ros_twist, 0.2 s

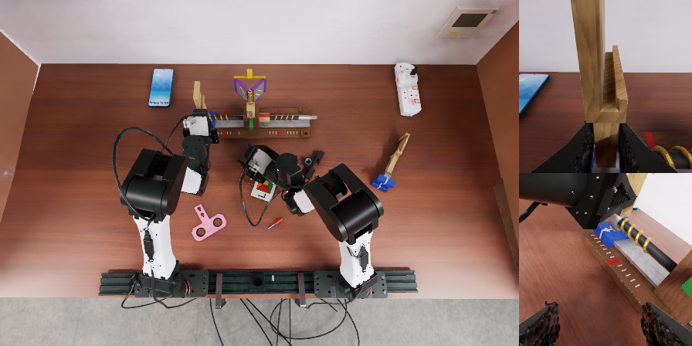R 376 45 66, 61 74 -29, 79 -54 29, 52. L 501 181 91, 99 0 -13, 0 -100 0, 14. Camera 38 5 903, 31 0 -95, 0 -100 0

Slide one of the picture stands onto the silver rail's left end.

right_twist: {linear: {x: 0.000, y: 0.000, z: 0.000}, angular: {x: 0.00, y: 0.00, z: 0.00}}
right_gripper: {position: 0.052}
left_twist: {linear: {x: 0.000, y: -0.026, z: 0.000}, angular: {x: 0.00, y: 0.00, z: 0.00}}
left_gripper: {position: 0.000}
